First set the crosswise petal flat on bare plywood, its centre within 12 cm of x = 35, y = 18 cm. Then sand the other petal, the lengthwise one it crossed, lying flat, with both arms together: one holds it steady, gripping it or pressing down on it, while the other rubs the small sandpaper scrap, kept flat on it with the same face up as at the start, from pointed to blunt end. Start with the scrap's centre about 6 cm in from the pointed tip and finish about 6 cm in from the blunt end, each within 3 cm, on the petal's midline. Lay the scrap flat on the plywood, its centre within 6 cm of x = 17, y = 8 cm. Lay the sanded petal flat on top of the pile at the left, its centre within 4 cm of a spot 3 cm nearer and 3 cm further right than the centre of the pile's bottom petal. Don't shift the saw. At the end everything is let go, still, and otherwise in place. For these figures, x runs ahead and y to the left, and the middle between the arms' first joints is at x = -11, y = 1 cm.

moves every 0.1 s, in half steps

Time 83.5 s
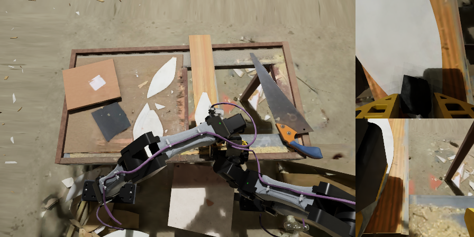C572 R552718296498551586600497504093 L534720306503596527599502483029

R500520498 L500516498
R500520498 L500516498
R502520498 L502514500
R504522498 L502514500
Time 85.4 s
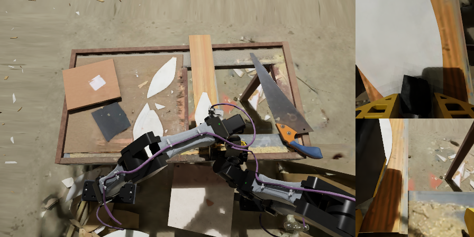C572 R552721297498552586600497504093 L534721306504596527599501483028

L500506498
hold
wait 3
L500506504
L499510506
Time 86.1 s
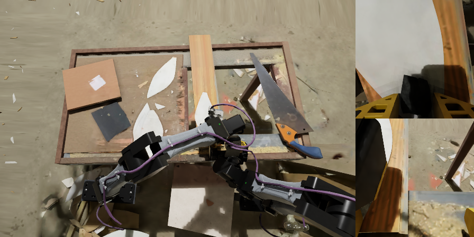C572 R552721297498552586600497504093 L534722306503596526598501483028

L501512506
L500514504
L499514508
L499512512
L496512522
L495512535502500500500
L493510547
L492510561
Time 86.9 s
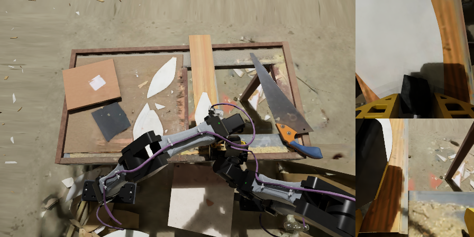C572 R552721297498552586600497504093 L535723306504597525598501482028

L489510573506498499500
L486508578508498501500
L485508576508500501500
L485508572508500503500
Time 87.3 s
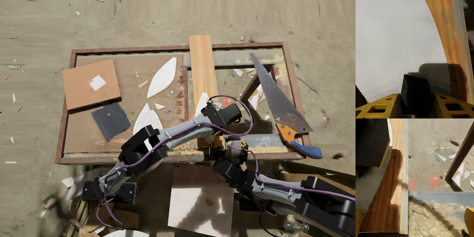C572 R552721296498552586600497504093 L534722315506596526598499482029

L485508570506500503500
L485508570506500503500
L483508570506500503500
L481508568507500505500
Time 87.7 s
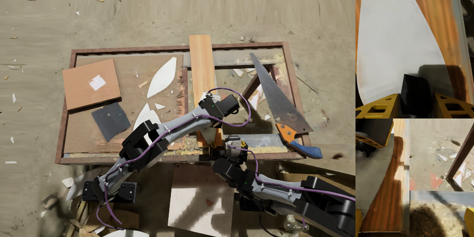C572 R551722296497552585600498505093 L533722323507596528598498482029

L480508566505500506500
L480508566505500506500
L476508567505500506500
L472510563503500508500
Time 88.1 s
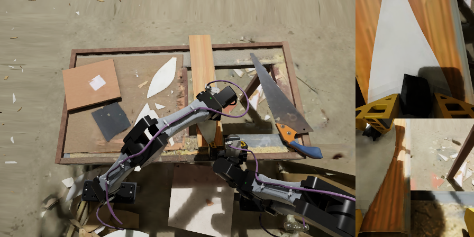C572 R551722296497552585600498505093 L533722331508595530598497482029

L474510547503500508500
L476510543501500508500
L476510539501500508500
L476510539501500508500
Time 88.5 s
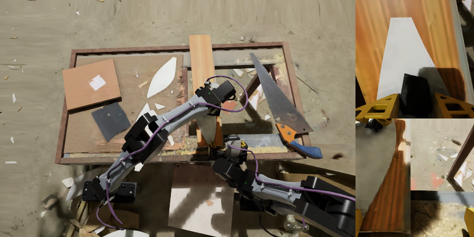C572 R551722296497552585600498505093 L533722335508595531598497482028

L473510535501498508500
L475510531501498508500
L476506526501498508500
L478500522501498506500
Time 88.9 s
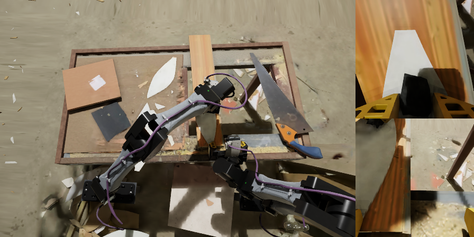C572 R551722296497552585600498505093 L532722337509595531598497482028

L478494518501498506500
L479488516501498506500
L479488516501498506500
L479488514501498506500
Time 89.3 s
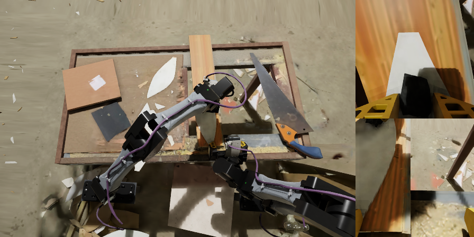C572 R551722296497552585600498505093 L532722338508595531598498482028

L483488514501500506500
L485488514501500506500
L485488514
L485488514
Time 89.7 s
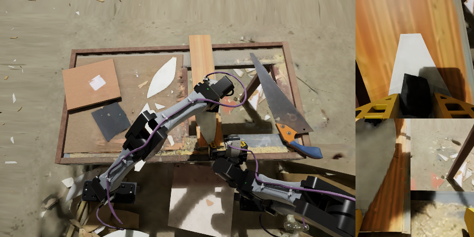C572 R551722296497552585600498505093 L531721339507595531598499482028

L487490511
L491492507
L496494504
L498496502
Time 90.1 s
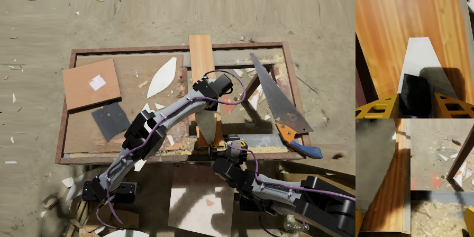C572 R551722296497552585600498505093 L530721339506595530598500482028

L500496502
hold
hold
hold
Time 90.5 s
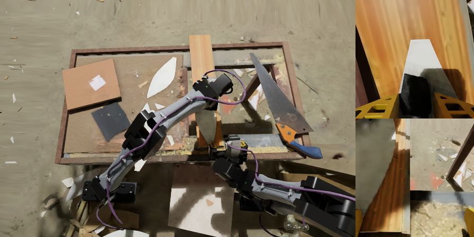C572 R551722296497552585600498505093 L530720340505595531598500482028

hold
L502488500502500498500
L502476500504500496500
L498448496504498496500
L495418494503496494500
L495410494503496494500
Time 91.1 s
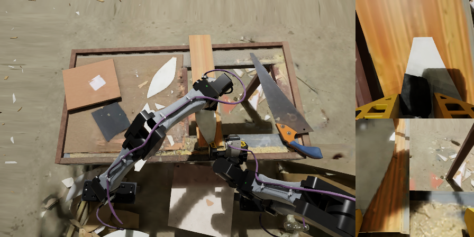C572 R551722296497552585600497505093 L529718340504595531598501482028

R500494500 L474414480501494492500
R500486500 L446430463497490494500
R500480500 L424444447496488496500
R494460503 L420458448495486494500
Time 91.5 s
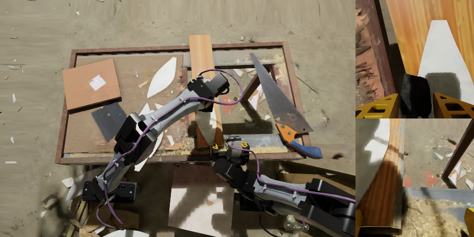C572 R553722296500553585600493505093 L523712335502596529599503483028

R489438507501502508500 L423470451495486492500
R483422510501502514500 L427478455495486490500
R495416511498504516500 L436482458497486486500
R515426505491506515500 L440482458498486484500
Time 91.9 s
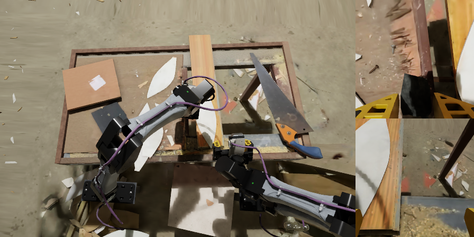C572 R555712296502555584600492503093 L506712325495597523599508488028

R526434499487506513500 L443484455498486484500
R538442496485504514500 L458506464496486484500
R550450493485502514500 L473530472494486484500
R540462494487500515500 L488536483494488484500
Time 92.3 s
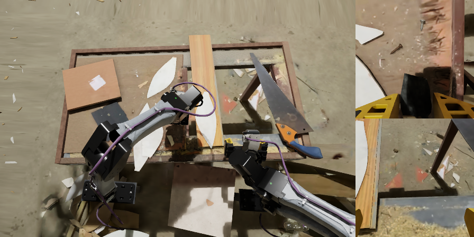C572 R564705295507560580600492497093 L497715320493598521599509492028

R536460494487496515500 L501538490496490484500
R530458499489494515500 L512532497500490482500
R524454504494494517500 L514532499500492484500
R515454505498492518500 L512528497499492486500
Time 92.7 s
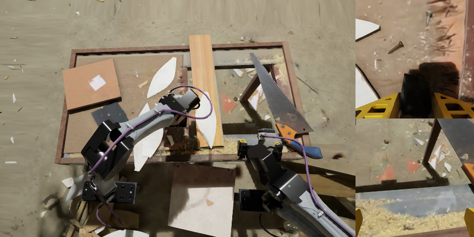C572 R577701293511567573599492492093 L496721319495598520600507494028

R505454508500490518500 L512522497499494486500
R499454512502490518500 L510520495497494488500
R491454515506490520500 L505522491495494490500
R486452517510490519500 L505520489495494490500
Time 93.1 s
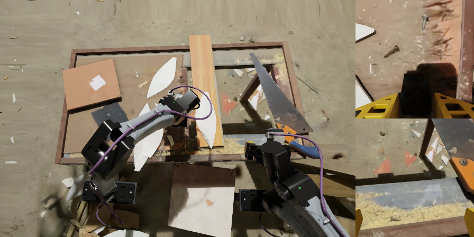C572 R583700291512573568599491492093 L497721320496598522600505494028

R484452522514490521500 L503520490495494490500
R484450524516492521500 L503522490493494493500
R484450526518492520500 L503522490493494493500
R483446528518492518500 L505522489493494491500
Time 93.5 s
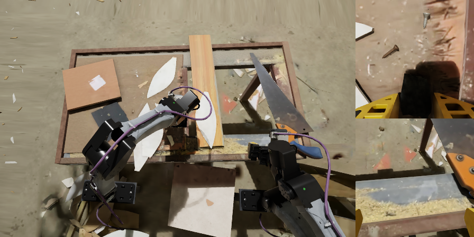C572 R585700289511575565599492492093 L497723320496598521600506494028

R483446530520492518500 L505520491495494490500
R479448532522492518500 L505516491495494490500
R475452533522492518500 L503516490495494492500
R471452533524492518500 L503516490495494492500
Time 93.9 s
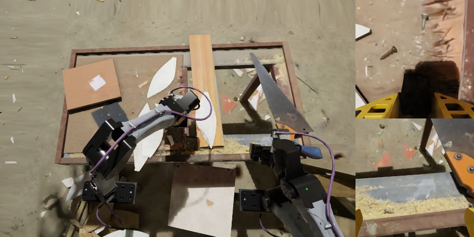C572 R586699289510577564600492494093 L497723320496598522600505494028

R473450535524494518500 L501516490495494492500
R475450535526496516500 L501516488493494493500
R475450535526496516500 L501512490495496492500
R477454534524498516500 L504504496497496494500
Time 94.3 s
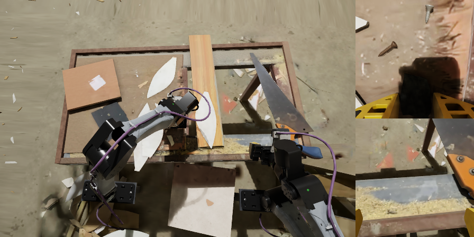C572 R585698289507575565600495495093 L497725319497598520600503496028

R481462532521498512500 L504500498
R485470528517500510500
R490478521515500507500
R495484515511502505500
